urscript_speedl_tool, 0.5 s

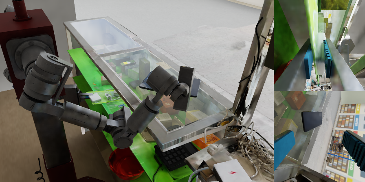R 197 487 817, 29 43 86, 15 -90 40, 73. L -284 834 1271, 100 0 4, 0 -100 0, 14. Camera 841, 0 53 85, 100 0 0

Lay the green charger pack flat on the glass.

speedl(in_tool([0.000, 0.000, 0.000, 0.00, 0.00, 0.00]), a=5) # right
rq_move(1) # right
speedl(in_tool([-0.009, 0.090, -0.038, 0.04, -0.37, 0.02]), a=5) # left
rq_move(255) # left
